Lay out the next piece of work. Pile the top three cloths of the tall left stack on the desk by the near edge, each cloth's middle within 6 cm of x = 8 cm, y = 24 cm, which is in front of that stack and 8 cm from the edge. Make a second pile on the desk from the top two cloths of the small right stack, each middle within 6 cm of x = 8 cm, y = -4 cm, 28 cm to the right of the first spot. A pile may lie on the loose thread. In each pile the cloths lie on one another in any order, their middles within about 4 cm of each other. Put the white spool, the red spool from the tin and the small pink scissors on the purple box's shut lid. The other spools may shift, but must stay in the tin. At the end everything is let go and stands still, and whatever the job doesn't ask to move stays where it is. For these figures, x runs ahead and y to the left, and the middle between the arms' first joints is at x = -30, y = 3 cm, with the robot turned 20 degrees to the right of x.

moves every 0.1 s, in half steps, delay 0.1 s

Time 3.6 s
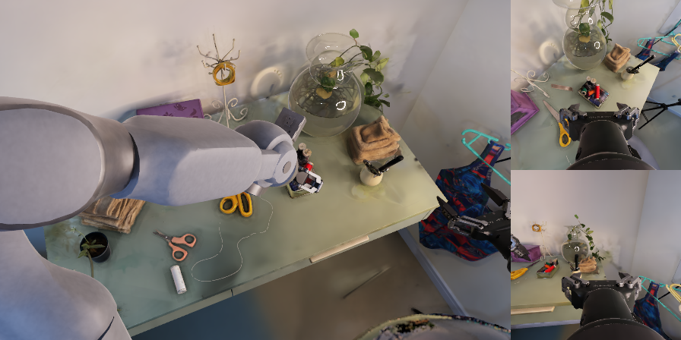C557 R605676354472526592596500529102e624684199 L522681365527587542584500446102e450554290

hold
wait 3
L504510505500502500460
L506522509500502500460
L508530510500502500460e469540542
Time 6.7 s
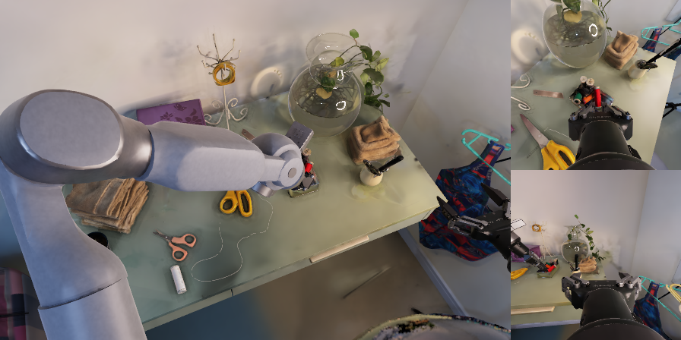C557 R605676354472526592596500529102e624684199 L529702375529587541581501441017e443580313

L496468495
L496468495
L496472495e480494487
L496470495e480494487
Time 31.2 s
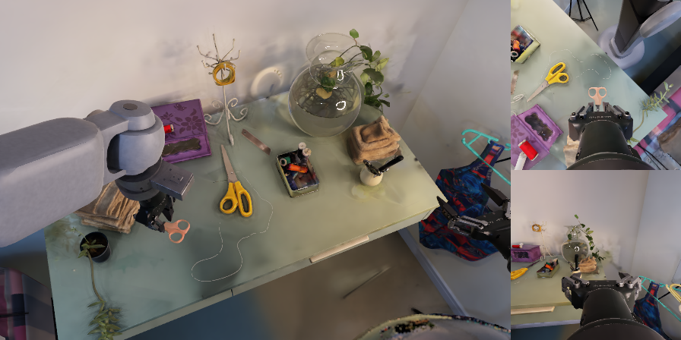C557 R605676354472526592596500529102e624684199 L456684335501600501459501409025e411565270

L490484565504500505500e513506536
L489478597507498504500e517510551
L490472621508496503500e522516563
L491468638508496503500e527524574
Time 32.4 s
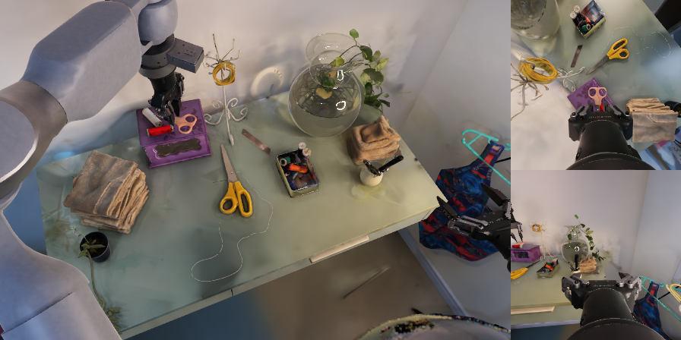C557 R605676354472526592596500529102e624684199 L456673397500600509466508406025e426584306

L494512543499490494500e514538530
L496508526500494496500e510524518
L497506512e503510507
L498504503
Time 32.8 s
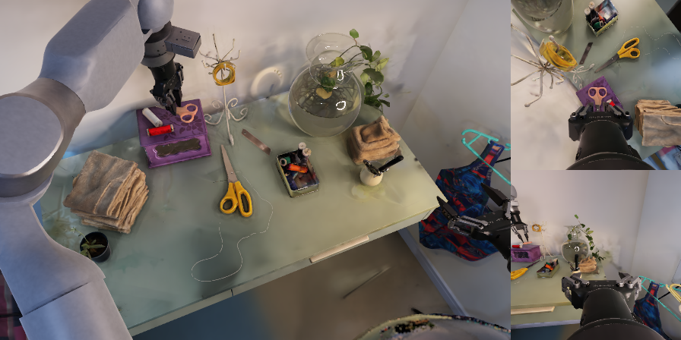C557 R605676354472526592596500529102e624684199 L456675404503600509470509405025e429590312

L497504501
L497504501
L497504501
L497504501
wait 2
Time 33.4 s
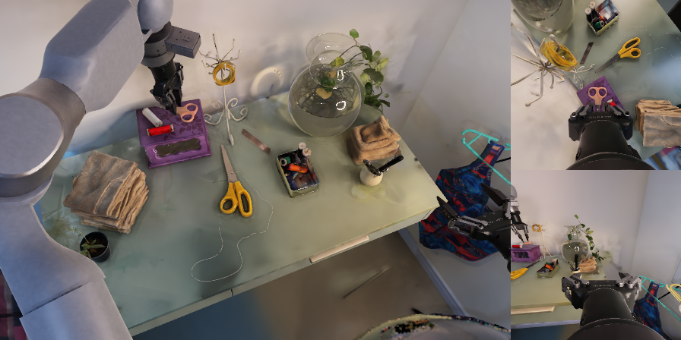C557 R605676354472526592596500529102e624684199 L456675405503600509471509405025e429591312

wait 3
L500510500
L500520500
L501528498
L499530497e510494504
L499522497e513488501
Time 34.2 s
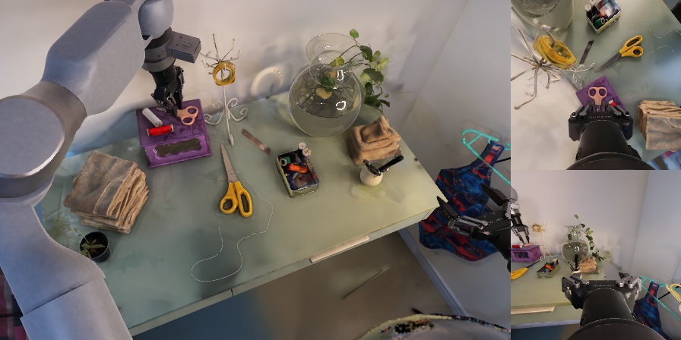C557 R605676354472526592596500529102e624684199 L455679405504600509471510405025e429592313

L499510497
L504500500499500502516
L503498499499500502516
L503498499500500500513
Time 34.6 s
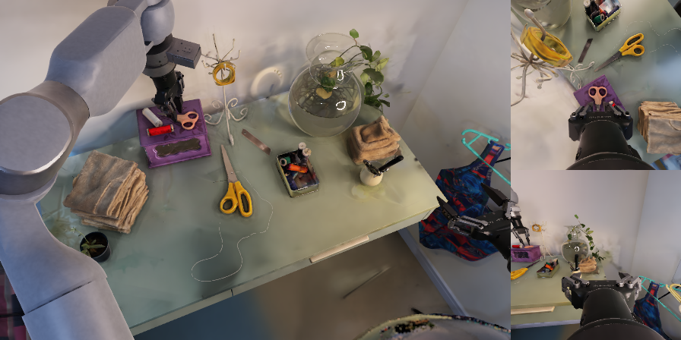C557 R605676354472526592596500529102e624684199 L455682405503600509471509405032e430591313

hold
hold
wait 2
L500486500
L500474500
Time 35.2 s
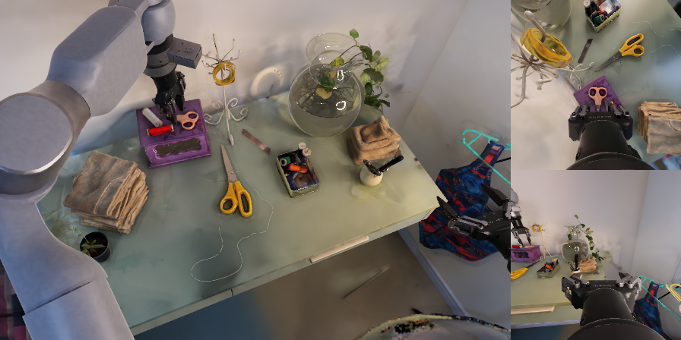C557 R605676354472526592596500529102e624684199 L455681404503600508471509405040e430590313

L500468500
L502472501e515474495
L507474493500502500494e515468491
L503476488501502503494
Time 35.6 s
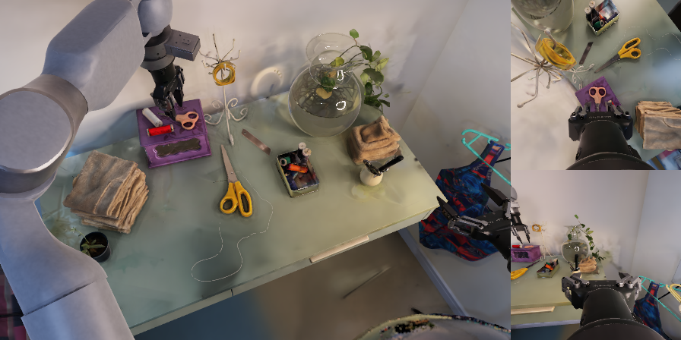C557 R605676354472526592596500529102e624684199 L456676404504600508471509405040e431587312

L506478483502500501488
L507478481500500500488
L503480483500500500488
L506480483500500500488e510470485
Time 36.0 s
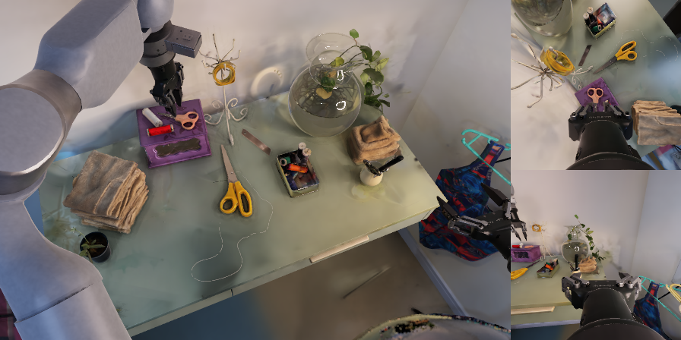C557 R605676354472526592596500529102e624684199 L457671401503600509471509405026e431582309

L506480480500500500488e511466483
L505476482499502502488
L507478481499502502491
L508482484500502500493
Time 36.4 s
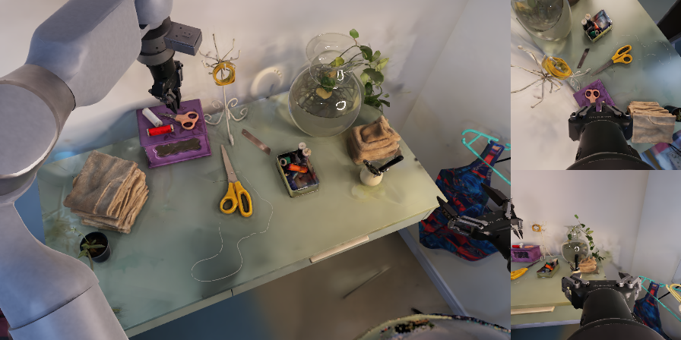C557 R605676354472526592596500529102e624684199 L458667398503600509471509405011e432577306

L504490490500500500495
L500498496500500500495e508488495
Le510490499
hold
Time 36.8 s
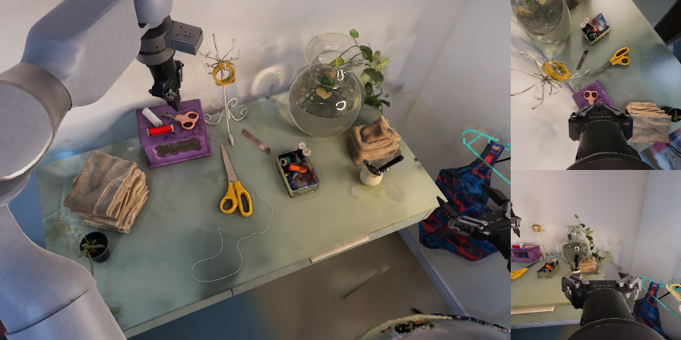C557 R605676354472526592596500529102e624684199 L458665396503600509471509405000e432575304

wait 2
R501500503e500502504 L500500500500500500504
R500500512502498501500e500510514
R497500527506494502500e501522532
R496500540508490503500e502532549
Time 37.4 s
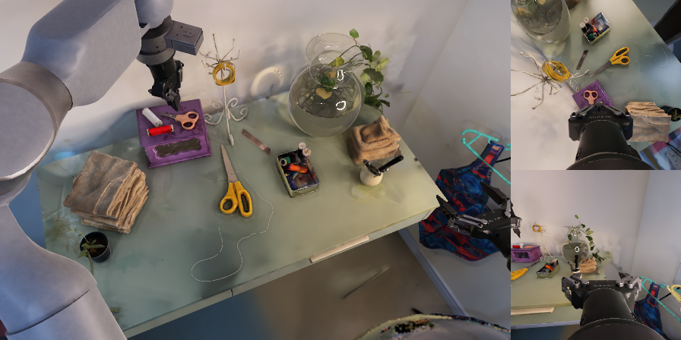C557 R605676355471525592595500530102e624686202 L458665396503600509471509405000e432575304

R495502553509488501500e504538564
R489500566512486500500e505540581
R481500575512482500500e504540595
R475502581510478499500e505538609
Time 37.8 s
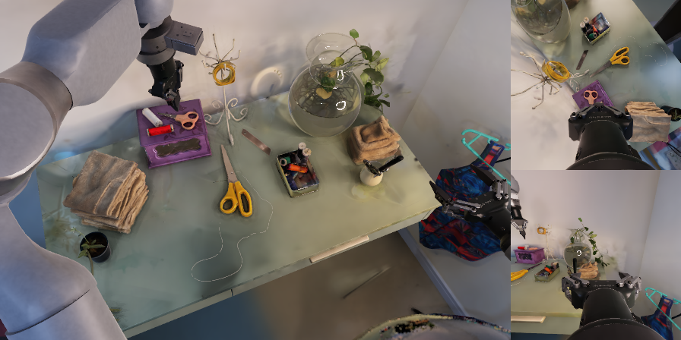C557 R602676366462518591592498539102e625693215 L458665396503600509471509405000e432575304

R468500589509474496500e507532620
R459498592510472492500e508522630
R454498592509472489500e507510635
R451498590507470485500e506498636
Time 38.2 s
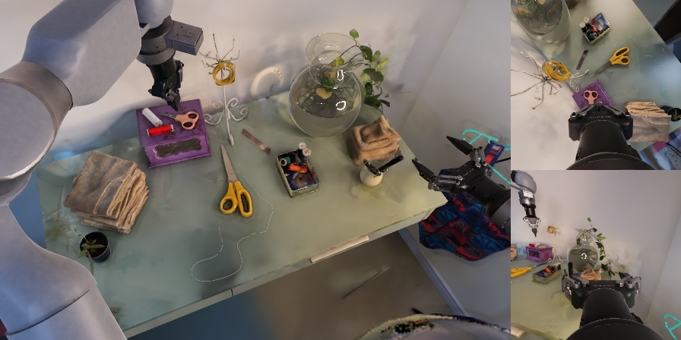C557 R594677382446515583582490556102e626698239 L458665396503600509471509405000e432575304

R450498587505468482500e506486641
R455494583504468479500e507472639
R462494575500470477500e508460630
R472494567500472474500e509450621
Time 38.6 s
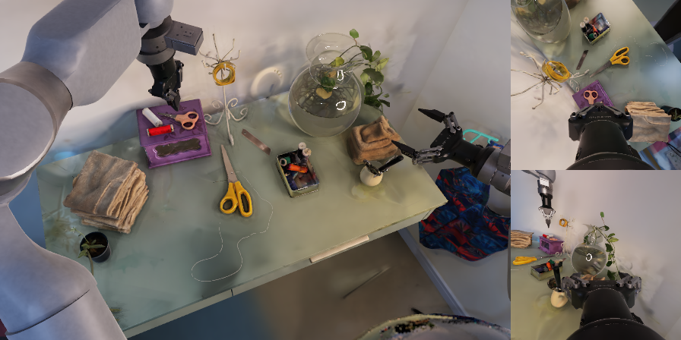C557 R584677398431521569565478573102e627695265 L458665396503600509471509405000e432575304

R480492558498474473500e508442611
R492492550495478473500e506438599
R503490540495482473500e505436586
R512488534494486475500e506438573
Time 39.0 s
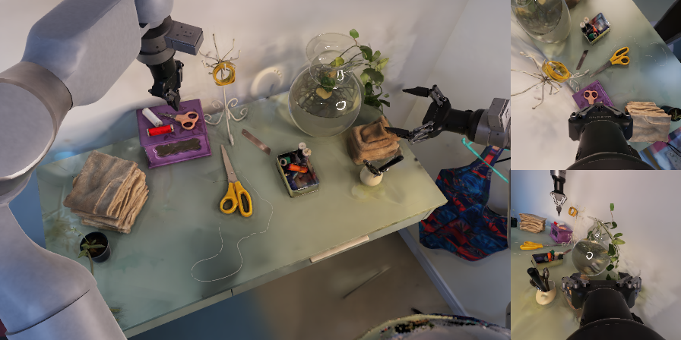C557 R581676408425537555545469583102e628684287 L458665396503600509471509405000e432575304

R516488527495488478500e505442560
R519490519496490481500e503450547
R518492513495494485500e503462533
R512494507497498493500e503476518
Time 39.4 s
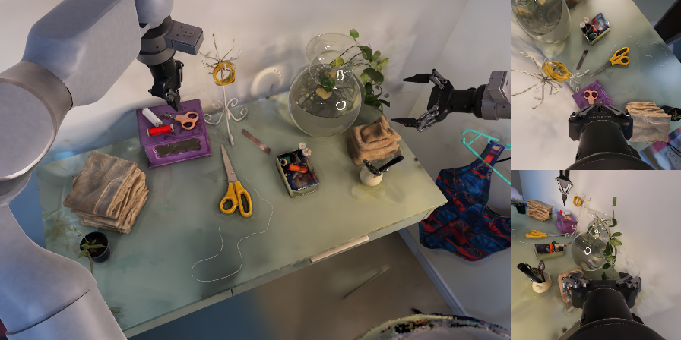C557 R583675413427550547533466588102e629674297 L458665396503600509471509405000e432575304

R505498503e501490506
hold
hold
hold
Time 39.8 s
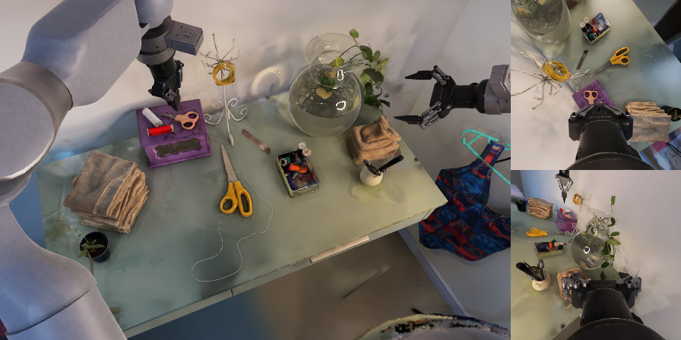C557 R585674413428552546532466588102e630671300 L458665396503600509471509405000e432575304

hold
R498506492492492486500
R493512484485486474500
R491506485484484469500
R493512484482486468500e544400520
R499516483484486466495
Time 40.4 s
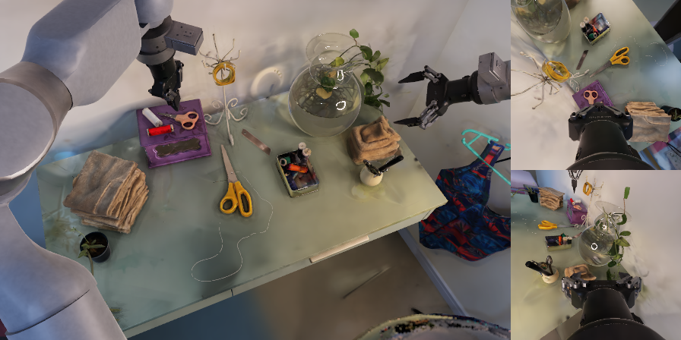C557 R582676410434567534518470594102e633660304 L458665396503600509471509405000e432575304

R501518484484486466495
R497516482482486468494
R499514483484486466500
R502514482482486465500e483374532
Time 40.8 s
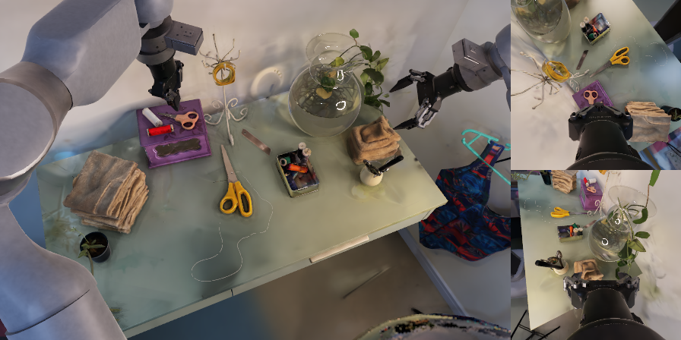C557 R581680406447583518502480598097e636639309 L458665396503600509471509405000e432575304

R497514482482484465500e466374535
R501514487485484464500
R501516487484486466500
R496530491489492476500
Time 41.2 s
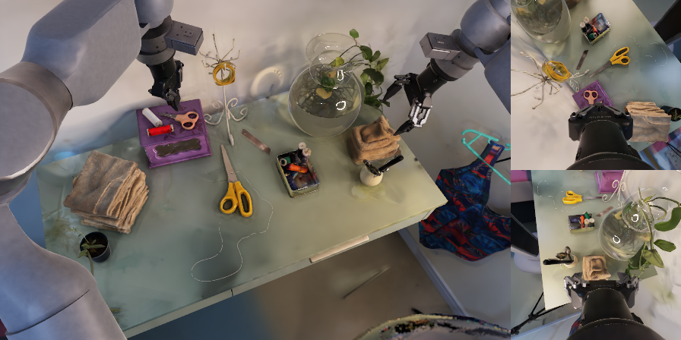C557 R579682402466594502488494599096e630618316 L458665396503600509471509405000e432575304

R497546498497496486500
R492562497e491502506
R484568495e491504506
R490548496
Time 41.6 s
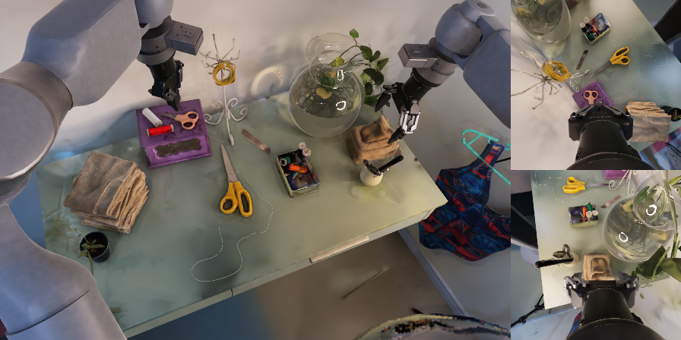C557 R578692401473596498485497599096e624613319 L458665396503600509471509405000e432575304

R490528496
R492512497500500500494
R497506498500500500494
R498502499500500500488
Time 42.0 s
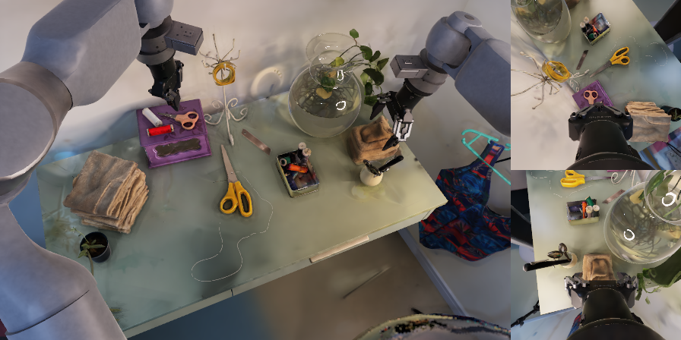C557 R577696401474596498485498599093e624614319 L458665396503600509471509405000e432575304

R500502500500500500488e494492501
R498502499500500500488e494492501
R499500502499500497488
R496498502500500500488
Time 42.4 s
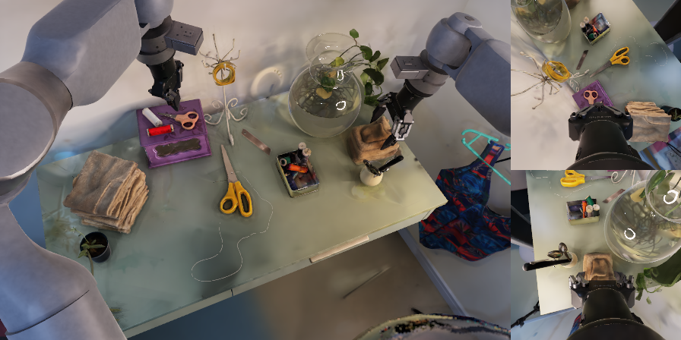C557 R577697400474596498485498599078e623613319 L458665396503600509471509405000e432575304

R497500501500500500488
R501500498500500500488
R501500498500500500488
R500500500500500500488
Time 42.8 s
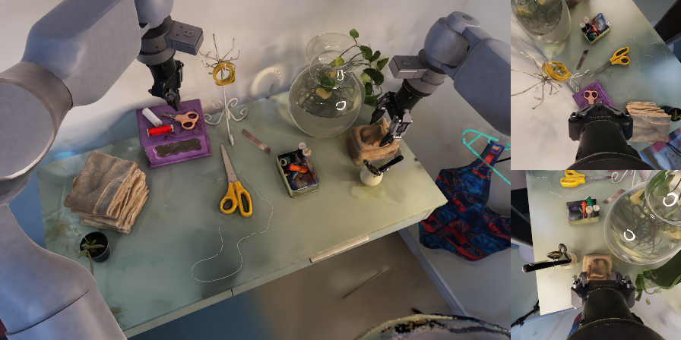C557 R576697401474597498485498599066e623613319 L458665396503600509471509405000e432575304

R502500501500500500488
R500500500500500500494
R500500500500500500494
R504474498500500500494
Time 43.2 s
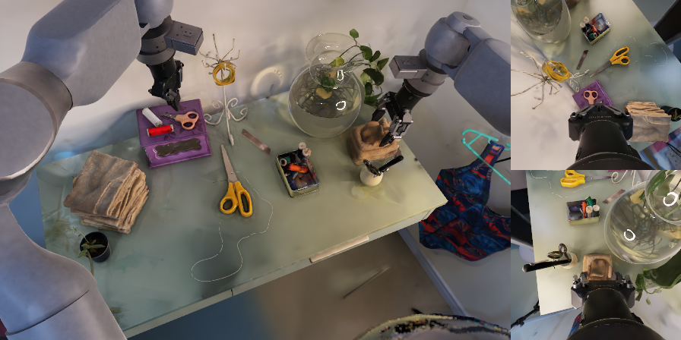C557 R576697401474596498485498599066e623612319 L458665396503600509471509405000e432575304

R509448494500500500504
R510432495
R509432494
R507434493e501454487
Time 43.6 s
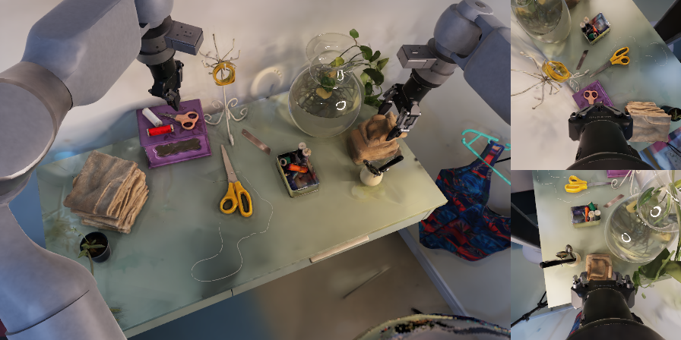C557 R578688399474597498485498599066e624608318 L458665396503600509471509405000e432575304

R509432494e500450486
R516434493
R511436493
R505460496
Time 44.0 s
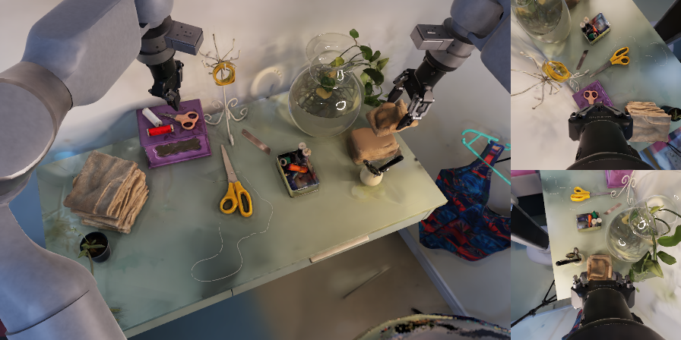C557 R580675397474596498485498599066e624601315 L458665396503600509471509405000e432575304

R504486500
hold
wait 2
R483504494e496500502
R438510482499492502500e491500506
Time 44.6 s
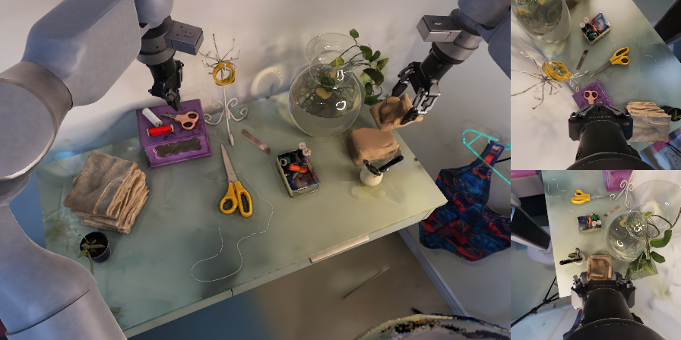C557 R580671397474597498485498599066e624598315 L458665396503600509471509405000e432575304

R380518462498484503500e481500512
R328526435498478503500e470500517
R302534401499472502500e467500519
R296536369499466502500e463500522
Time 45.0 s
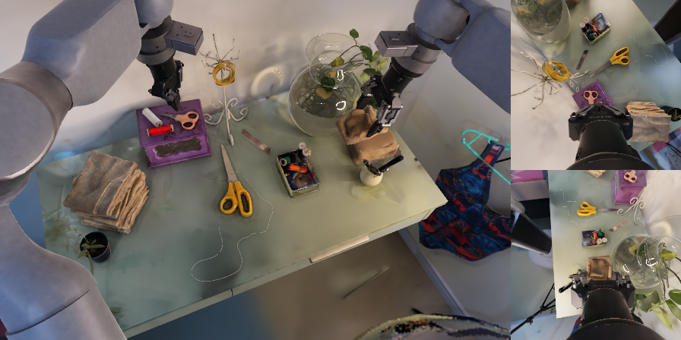C557 R556675389473596495476498597066e620598317 L458665396503600509471509405000e432575304

R306536343497464501500e460502522
R332534328498466499500e461502520
R365530328501468498500e465502518
R400524343501472498500e470502514
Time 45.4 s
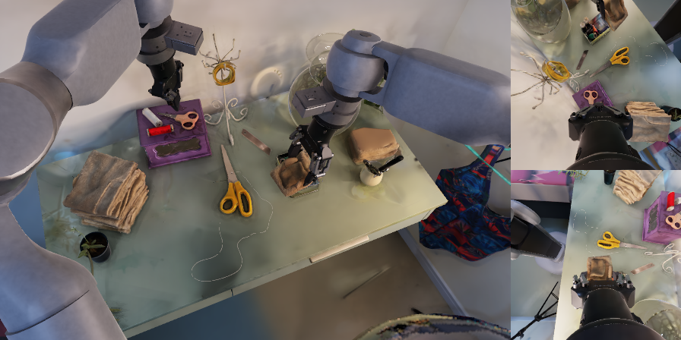C557 R520682360475596489456498590066e613599321 L458665396503600509471509405000e432575304

R432518375501478498500e476504511
R464512423501486498500e484502507
R485504467500494500500e493500503
R495500492
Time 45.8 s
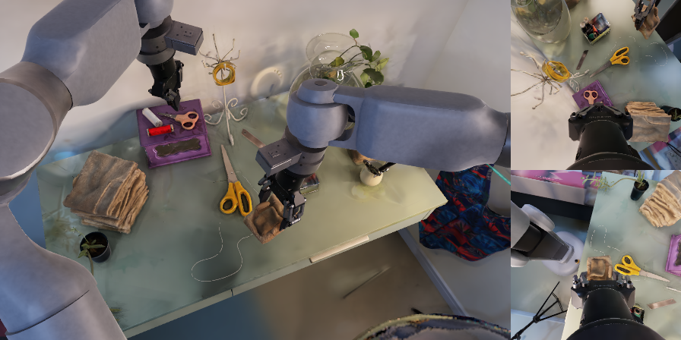C557 R509686339477596487445499583066e609599323 L458665396503600509471509405000e432575304

hold
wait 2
R499528502
R500558500
R503570495e490512508
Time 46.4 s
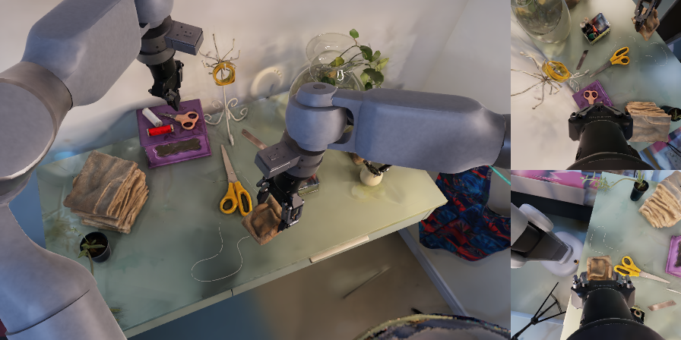C557 R508689339476596487445498583066e608600323 L458665396503600509471509405000e432575304

R503570495e487506506
R503572499
R504568498
R503544495
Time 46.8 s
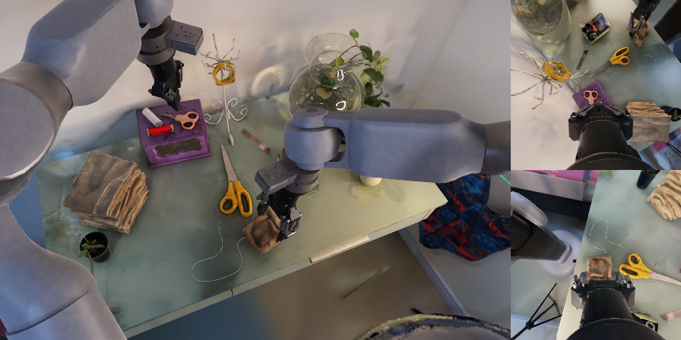C557 R508703339477596487445498583066e607603325 L458665396503600509471509405000e432575304

R501520498e490490501
R500506500503498499518e491482499
R503502502501498498518
R502502501500500500514
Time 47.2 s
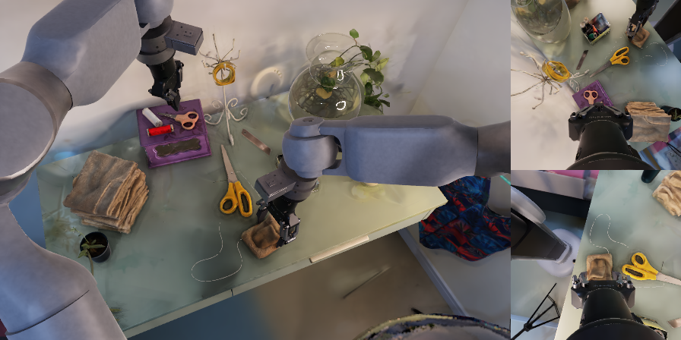C557 R508707338477596487444498583074e605604326 L458665396503600509471509405000e432575304

hold
hold
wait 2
R506466502
R510430504
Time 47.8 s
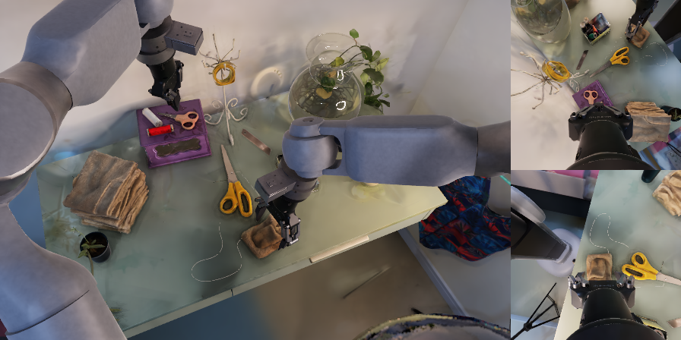C557 R509706338477596486444499583082e606603325 L458665396503600509471509405000e432575304

R509398513
R509390513e506422468
R503430511e500444477
R501474513
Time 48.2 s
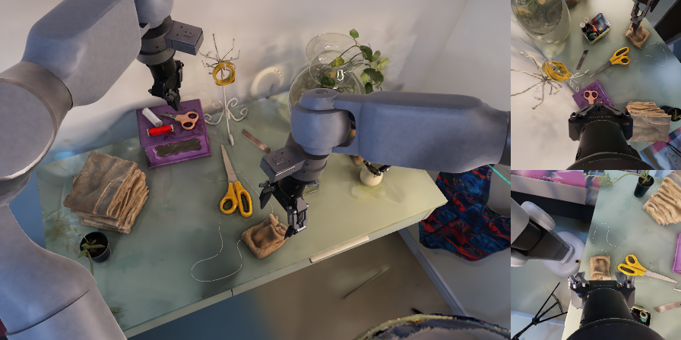C557 R510689339477596486445498583082e608594321 L458665396503600509471509405000e432575304

hold
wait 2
L492500497498494499500e498498499
L465504492499478494500e489494488
L426506482498458492500e475486472
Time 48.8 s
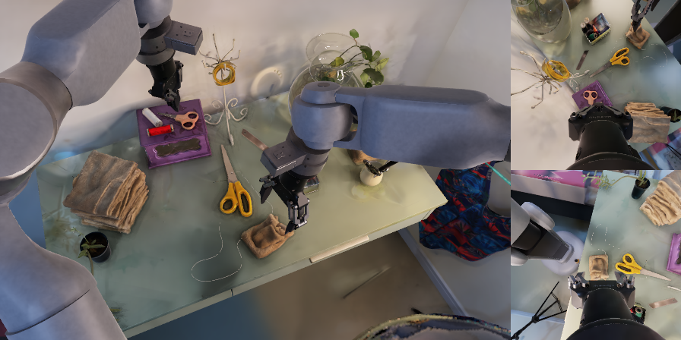C557 R511687340477596487445498583082e608591320 L458666395504600508474509404000e432574303

L386510471497438489500e462482459
L361514458497424486500e456480449
L346518444495414485500e452482444
L341524430492408483500e452486441
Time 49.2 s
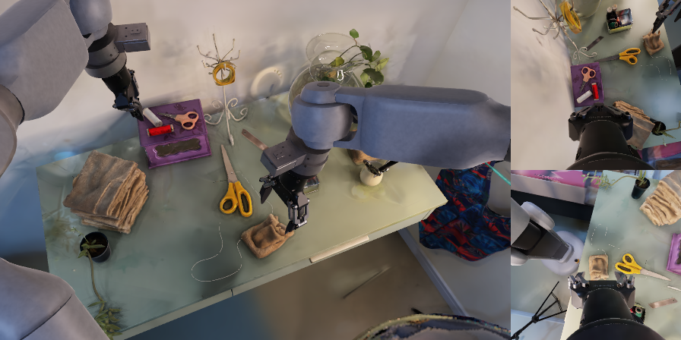C557 R511687340477596487445498583082e608591320 L435667389509599510522507403000e425571295

L345530419491410485500e454490442
L358532413490416486500e457492445
L386530414490428486500e464496452
L416526426490446489500e473498464
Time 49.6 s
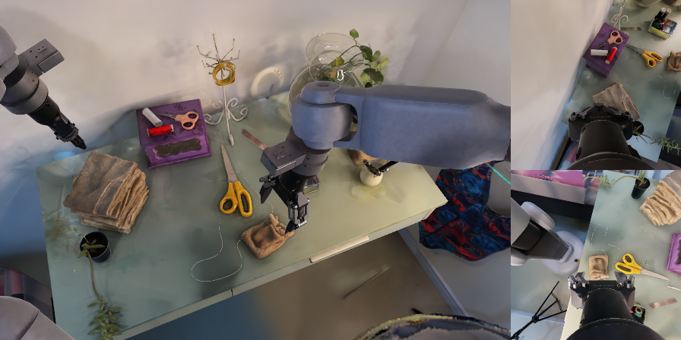C557 R511687340477596487445498583082e608591320 L406673374515598511575496434000e417569284

L452516453493468493500e483500478
L483506482498488496500e494500491
L498500496
hold
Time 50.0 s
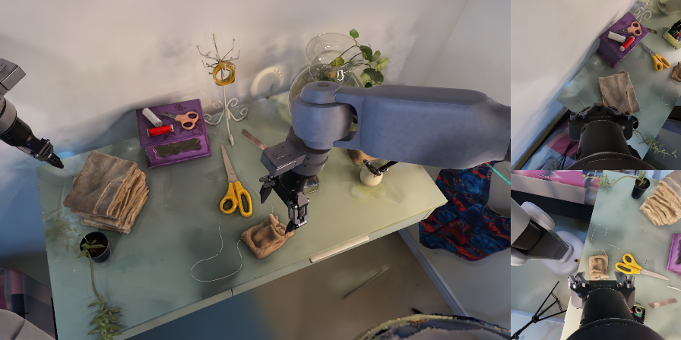C557 R511687340477596487445498583082e608591320 L397676366517598510586491450000e414569280

hold
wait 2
R489500503505498503500 L500508500
R476500504511494509500 L500514500
R470498502511492512500 L501518498e522494521
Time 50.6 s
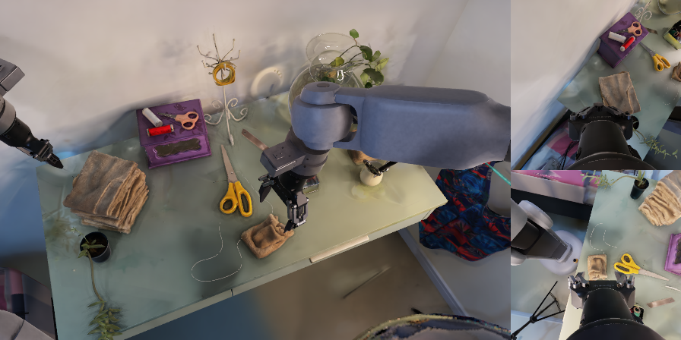C557 R509687341475596489444495583082e608591320 L397676366517598511586491450000e414568280

R470498502510494514500 L503520499e530492528
R480498502508498510500e500486493 L496514495
R481500500506496509500e497484493 L498514496
R478500505511494509500 L501516498498500499500e518500521
